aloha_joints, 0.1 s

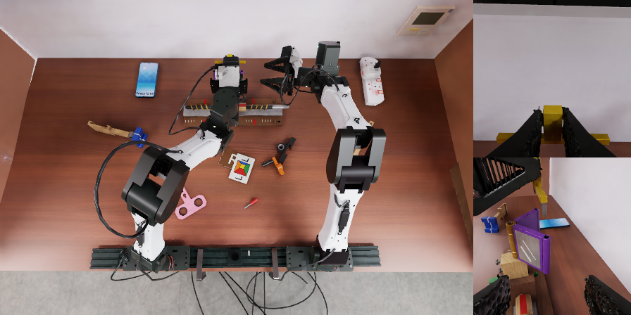R joints 0 132 106 -12 -72 -39, 541 -85 208, 23 95 -19, 97 -23 3, 52. L joints -31 118 73 51 -29 2, 542 26 268, 100 -2 9, -2 -100 2, 13. Camera 38 5 903, 31 0 -95, 0 -100 0
[-0.545, 2.066, 1.277, 0.889, -0.511, 0.031, 0.15, 0.008, 2.309, 1.845, -0.203, -1.264, -0.674, 0.59]

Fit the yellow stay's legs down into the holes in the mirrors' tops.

[-0.536, 2.101, 1.268, 0.897, -0.527, 0.032, 0.00, 0.008, 2.309, 1.845, -0.203, -1.264, -0.674, 0.59]
